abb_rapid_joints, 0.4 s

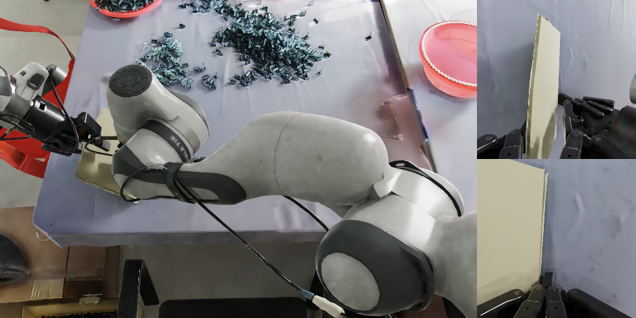R joints 36 72 19 -50 -26 128 53, 552 219 14, 14 9 -99, 9 -99 -8, 0. L joints 13 23 -14 -125 -50 136 40, 548 310 97, 6 -61 -79, 5 -79 61, 40. Camera 19 13 871, 55 0 -83, 2 -100 2
T_ROB_R: MoveAbsJ [36.0,71.7,19.1,-50.3,-25.5,128.0,52.8], vmax, fine, tool0;
T_ROB_R: g_MoveTo 0.0;
T_ROB_L: MoveAbsJ [13.3,22.7,-13.6,-125.4,-50.5,136.0,40.2], vmax, fine, tool0;
T_ROB_L: g_MoveTo 40.3;

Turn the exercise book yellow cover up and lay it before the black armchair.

T_ROB_R: MoveAbsJ [36.0,71.9,19.3,-50.2,-25.2,127.1,52.7], vmax, fine, tool0;
T_ROB_L: MoveAbsJ [13.0,20.5,-13.8,-126.5,-50.2,134.7,38.3], vmax, fine, tool0;
T_ROB_L: g_MoveTo 39.6;
